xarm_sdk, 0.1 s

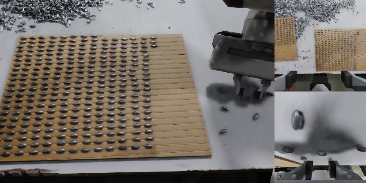R 310 -295 28, -75 20 -64, -25 -97 0, 27. L 329 234 317, 1 0 -100, -1 -100 0, 78. Camera -4 -14 499, 56 -4 -83, -3 -100 3
right.set_servo_cartesian([310.4, -294.6, 28.5, -179.6, 50.5, -14.2])
right.set_gripper_position(293)
left.set_servo_cartesian([329.0, 233.6, 317.1, 180.0, -0.4, -0.4])
left.set_gripper_position(850)

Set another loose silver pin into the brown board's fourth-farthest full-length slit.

right.set_servo_cartesian([309.6, -297.8, 23.0, -179.7, 50.3, -14.3])
right.set_gripper_position(310)
